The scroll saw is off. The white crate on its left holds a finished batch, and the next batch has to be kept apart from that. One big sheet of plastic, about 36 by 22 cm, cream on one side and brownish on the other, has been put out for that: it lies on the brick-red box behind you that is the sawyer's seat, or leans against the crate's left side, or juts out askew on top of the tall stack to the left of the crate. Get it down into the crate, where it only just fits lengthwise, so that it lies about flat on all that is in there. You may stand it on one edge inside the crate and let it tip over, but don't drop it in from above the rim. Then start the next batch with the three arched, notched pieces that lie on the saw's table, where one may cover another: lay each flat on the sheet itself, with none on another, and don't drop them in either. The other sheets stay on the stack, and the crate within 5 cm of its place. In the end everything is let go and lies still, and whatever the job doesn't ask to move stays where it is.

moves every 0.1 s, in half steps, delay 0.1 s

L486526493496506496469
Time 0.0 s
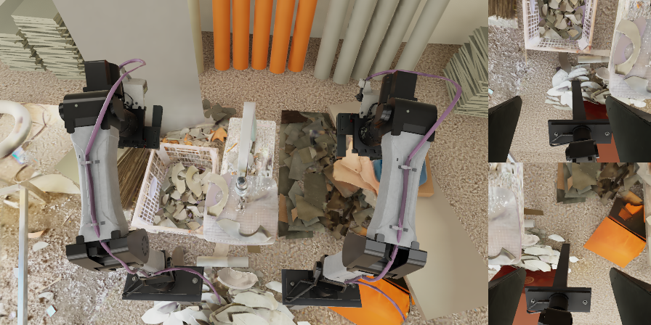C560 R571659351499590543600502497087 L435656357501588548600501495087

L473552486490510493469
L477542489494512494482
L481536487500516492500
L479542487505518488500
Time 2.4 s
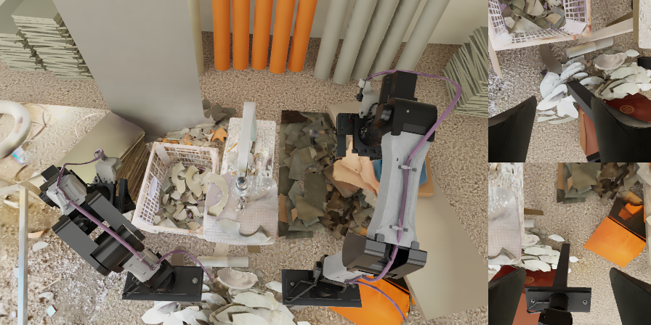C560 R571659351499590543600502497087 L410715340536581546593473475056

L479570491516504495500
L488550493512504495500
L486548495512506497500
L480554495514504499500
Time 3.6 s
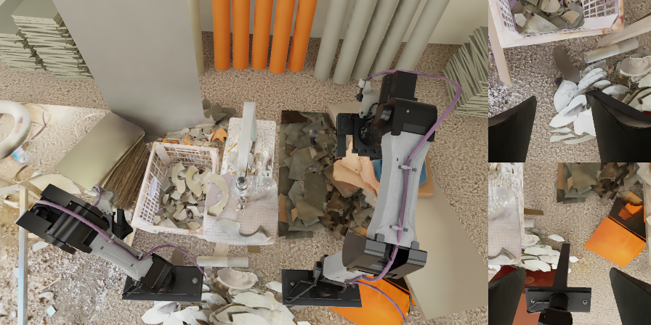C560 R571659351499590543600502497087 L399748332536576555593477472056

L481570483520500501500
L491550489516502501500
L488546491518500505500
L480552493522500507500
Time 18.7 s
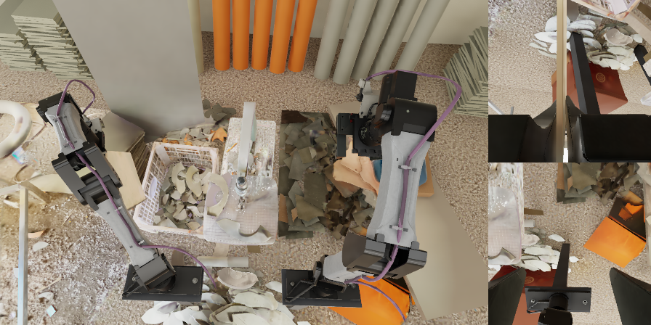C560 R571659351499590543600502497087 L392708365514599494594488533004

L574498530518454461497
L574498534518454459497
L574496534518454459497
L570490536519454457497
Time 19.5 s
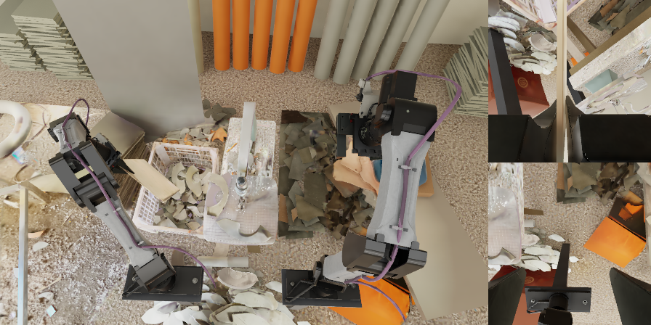C560 R571659351499590543600502497087 L407721371543590510562462569004

L544456533520468465497
L542456535520468465497
L538456532520470465497
L538454530520470463497
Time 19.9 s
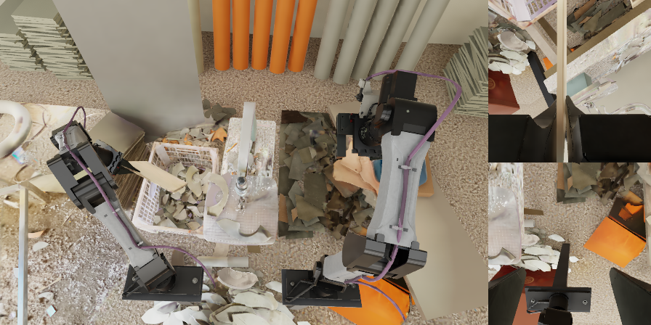C560 R571659351499590543600502497087 L410723373550584518546456577004

L538454530522468461497
L536450530522470461497
L536444528520470459497
L532442530522472461497
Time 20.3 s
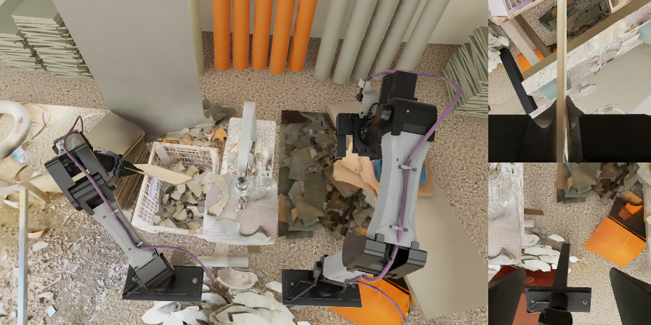C560 R571659351499590543600502497087 L413726374556579527529452583004

L528440530522478467497
L525436525522486473497
L523436523523492479497
L521438521525496483497
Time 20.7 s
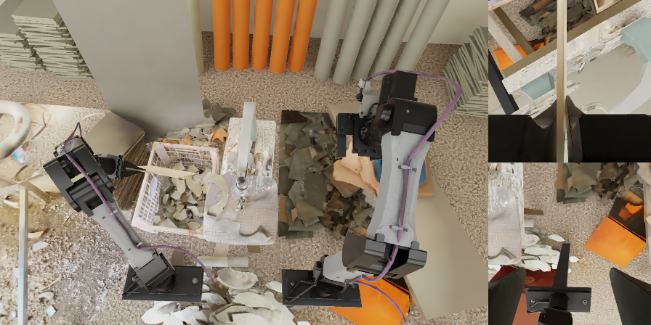C560 R571659351499590543600502497087 L414726376559574532516450585004

L519440519523496485497
L519440519523498485497
L517446519523498485497
L515458517519498487497
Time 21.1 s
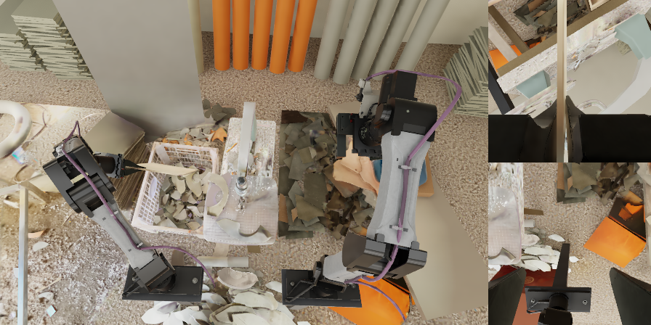C560 R571659351499590543600502497087 L415722376559572535515447583004

L513474513513498487497
L510486509509500488497
L508492506506500492497
L504496504
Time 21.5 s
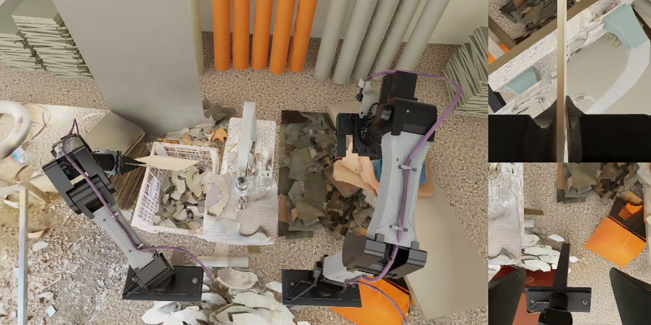C560 R571659351499590543600502497087 L416718378562567540512442580004

hold
hold
L500504500
L500504498
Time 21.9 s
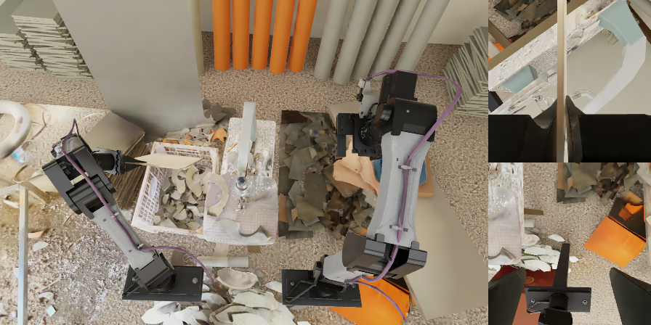C560 R571659351499590543600502497087 L416718378563566541511440580004

L500504498
L500504498
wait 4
L498530502
L498558504
L498582504
L504602500494500494497
L508608496492500492497
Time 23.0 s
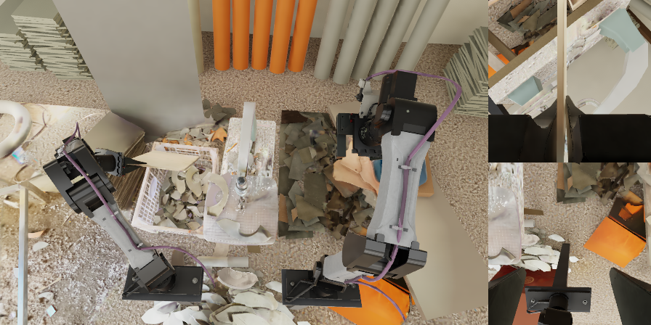C560 R571659351499590543600502497087 L415726381561566544513437577004

L510604499496500492497
L510600503498500492497
L510596507500500492497
L516596507501500490497
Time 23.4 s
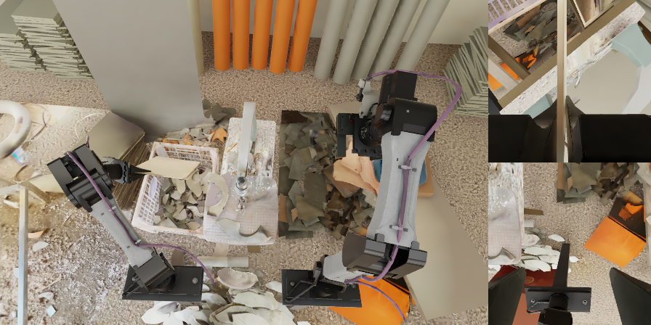C560 R571659351499590543600502497087 L414742382561565545513435575004

L518598507501502490497
L520596507501500488497
L517596509501500488497
L515592519503500490497
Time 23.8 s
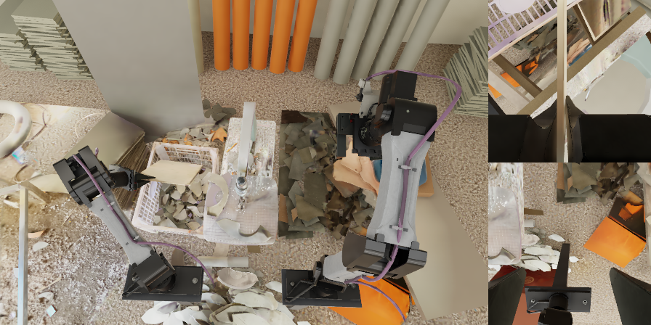C560 R571659351499590543600502497087 L415755382562563547512433574004

L513586525502500492497
L512582531504500494497
L512576531502500492497
L514568527502500492497
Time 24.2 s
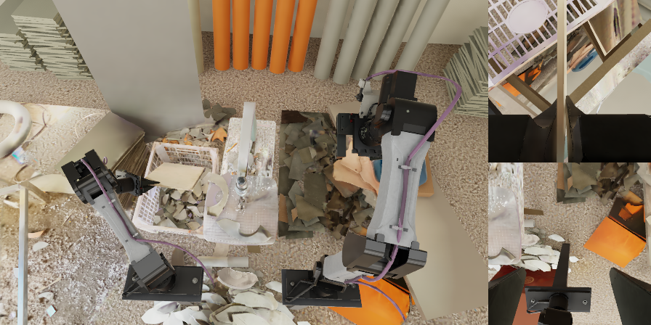C560 R571659351499590543600502497087 L415769385562561549512431571004

L515560521500500492497
L515540517500500492497
L513534517500500492497
L513530517500500494497
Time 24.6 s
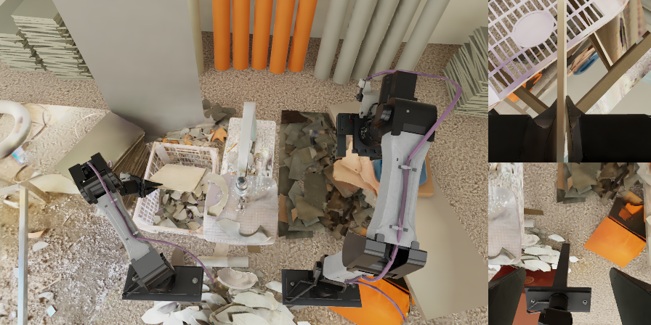C560 R571659351499590543600502497087 L416777387563560549511430571004

L513532517
L515530513498500494497
L515530511498500494497
L515530511498500494497
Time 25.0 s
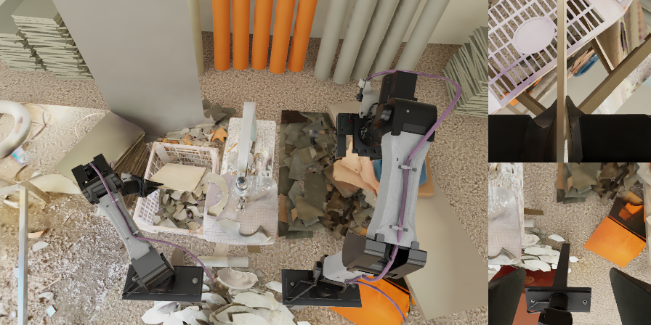C560 R571659351499590543600502497087 L415781389562560550511430570004

L513530511498500494497
L513528511498500494497
L514522509498500494497
L514518507
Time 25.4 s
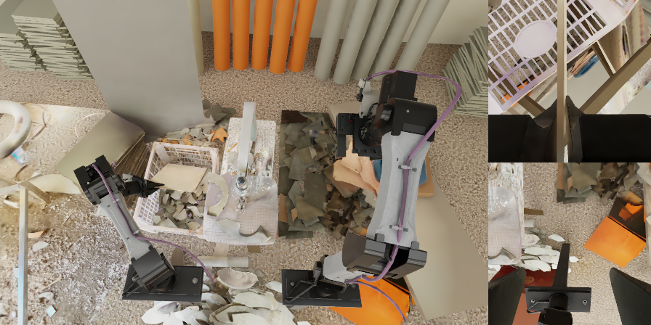C560 R571659351499590543600502497087 L416783389563560550511429570004

L514514507
L514514507
L514514505
L514514505
L512512503
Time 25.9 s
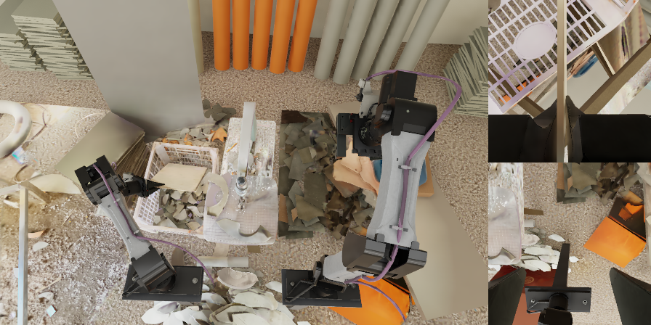C560 R571659351499590543600502497087 L416784390563559551510429570004

L510510499
L504508496
L500506496
L500506496
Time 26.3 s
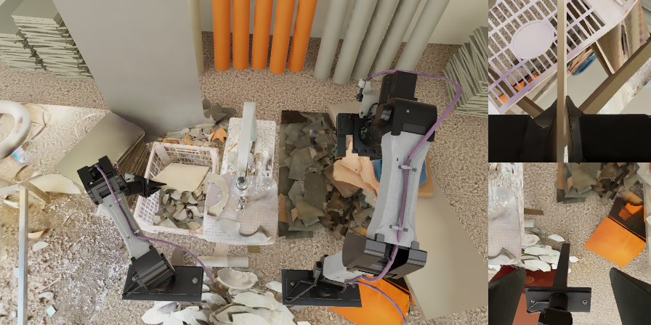C560 R571659351499590543600502497087 L417784391564558550509429569004

L500506498
L500504498
L498504498
L500504498
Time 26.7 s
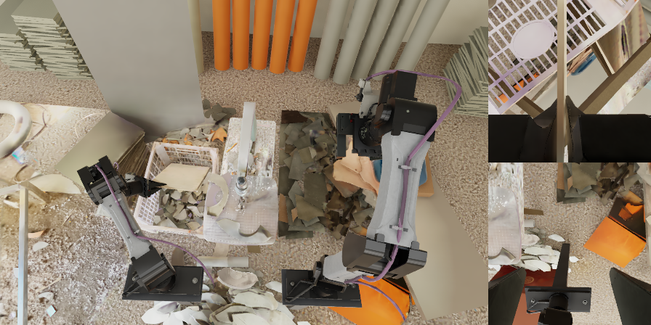C560 R571659351499590543600502497087 L417785391564557550509429570004

hold
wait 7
L498502498500500502522
L498502498500500502522
L498502498500500502516
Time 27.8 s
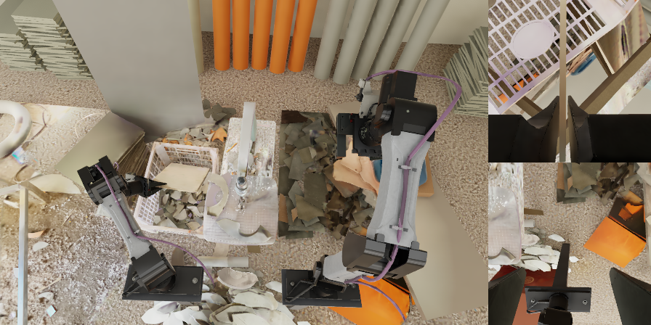C560 R571659351499590543600502497087 L418785391564558550509429570016

hold
hold
hold
L488496491496500502500
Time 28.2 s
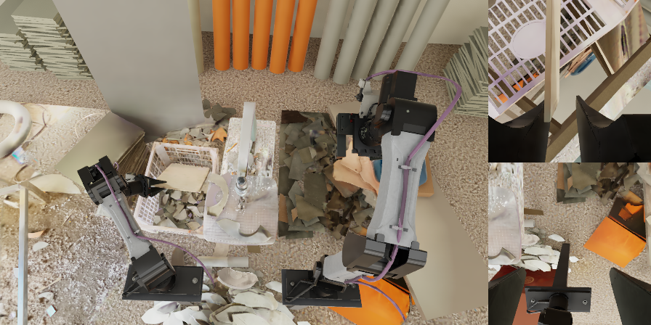C560 R571659351499590543600502497087 L418785391564557550509429570025

L479490487490500503500
L471484484488500505500
L457476489491500510500
L448468495493500512500
